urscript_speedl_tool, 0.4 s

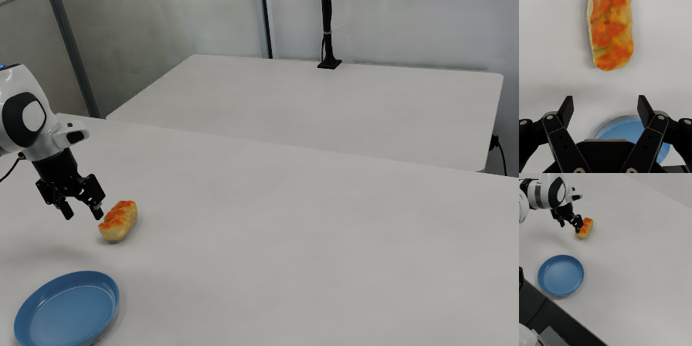R -458 638 854, 13 99 -4, 93 -14 -33, 80. Camera 731, -7 55 83, 99 12 0

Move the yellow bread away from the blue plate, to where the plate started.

speedl(in_tool([0.078, 0.025, 0.008, 0.13, 0.02, -0.07]), a=5)
rq_move(22)
